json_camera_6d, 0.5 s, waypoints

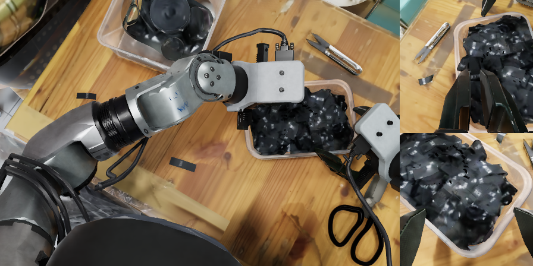R 210 -1 689, -53 -39 75, 72 -68 15, 82. L 125 -57 661, 76 5 65, -4 100 -3, 9. Camera 723, 0 -22 -98
{"right": {"position": [0.210, -0.001, 0.689], "rotation": [-0.456, -0.617, -0.642, 0.715, -0.683, 0.148], "gripper": 0.082}, "left": {"position": [0.125, -0.057, 0.661], "rotation": [0.651, 0.001, -0.759, -0.039, 0.999, -0.032], "gripper": 0.009}}

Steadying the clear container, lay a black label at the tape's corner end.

{"right": {"position": [0.211, 0.001, 0.693], "rotation": [-0.458, -0.628, -0.629, 0.715, -0.681, 0.159], "gripper": 0.082}, "left": {"position": [0.061, -0.031, 0.670], "rotation": [0.499, -0.107, -0.860, 0.110, 0.992, -0.059], "gripper": 0.000}}
